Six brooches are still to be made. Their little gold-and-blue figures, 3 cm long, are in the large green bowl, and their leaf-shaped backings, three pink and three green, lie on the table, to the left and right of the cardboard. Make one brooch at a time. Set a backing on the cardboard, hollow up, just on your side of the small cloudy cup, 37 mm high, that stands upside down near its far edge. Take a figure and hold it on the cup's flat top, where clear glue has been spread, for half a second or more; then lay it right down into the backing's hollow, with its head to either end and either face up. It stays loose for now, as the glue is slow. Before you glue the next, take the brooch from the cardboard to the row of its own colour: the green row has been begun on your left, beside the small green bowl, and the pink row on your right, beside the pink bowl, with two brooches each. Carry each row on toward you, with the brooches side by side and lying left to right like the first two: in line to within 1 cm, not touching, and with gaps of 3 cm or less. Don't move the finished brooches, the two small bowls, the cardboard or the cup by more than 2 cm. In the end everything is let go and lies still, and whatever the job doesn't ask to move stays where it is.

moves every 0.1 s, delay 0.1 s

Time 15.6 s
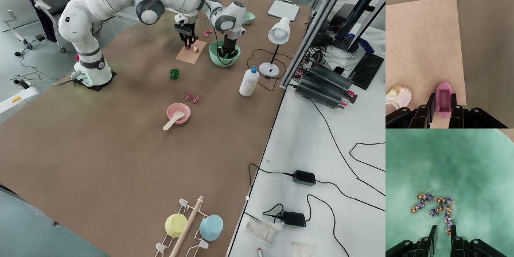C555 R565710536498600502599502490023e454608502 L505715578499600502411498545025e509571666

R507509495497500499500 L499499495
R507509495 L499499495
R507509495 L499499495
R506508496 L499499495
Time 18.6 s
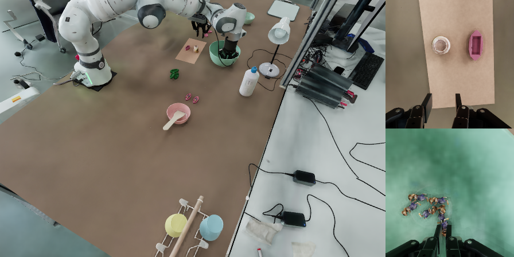C555 R567713535499600500599501490011e455613503 L527700590503600500410502543037e512560681

R499479500 L528480540500502503500
R497471502500504500490 L529480540500501503500
R494466505500508500490 L529480540
R491465506500510501490 L528481540
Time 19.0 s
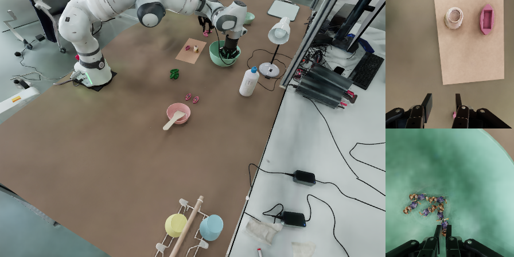C555 R567708535501600500599499488011e455611503 L538697599502600500410502543037e513556688

R488465508500512502490 L529481541
R486466509500514502490 L529481541
R486468511500514502490 L527481540
R487476509501510502490 L516484532
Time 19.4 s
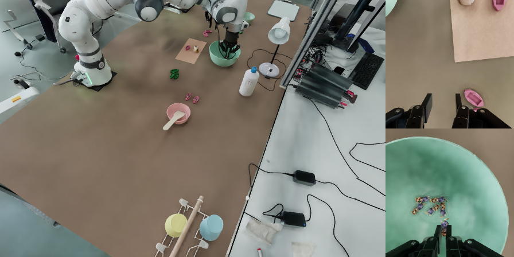C555 R566700537502600499597498476011e453604503 L550693607502600500409502542037e513553694

R488478509501509502490 L512485528500502502500
R489480508501509502490 L508487525500502503500
R490481508501509502490 L508488524500502503500
R490482508501508503490 L508488524500502503500
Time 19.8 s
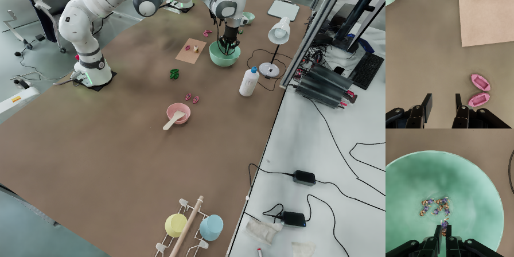C555 R565694539502600499594498467011e452600503 L556691613502600500410502543037e513552697

R491483507501507503490 L506489522500501503500
R493487505501505502490 L501490518500501503500
R494488505501504502490 L499491516500501503500
R494489504501504502490 L498491515500502503500
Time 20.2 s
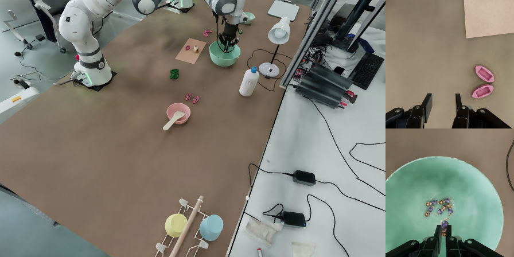C555 R564691540501600499592499461011e451598503 L560690616503600500410502542037e513551699

R494488505501504502490 L499491516500502503500
R494488505501505502490 L500490517500502503500
R493487505501505501490 L501490517500501503500
R494488504501504501490 L499491516500501503500
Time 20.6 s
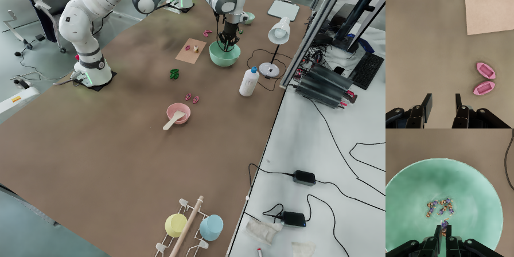C555 R563690541501600500591499458011e451598504 L562689617503600500410502543037e513551700

R494490503 L497492514500501503500
R495491503 L494492512500502503500
R496493503 L493493511500502503500
R497494503 L493493511500502503500
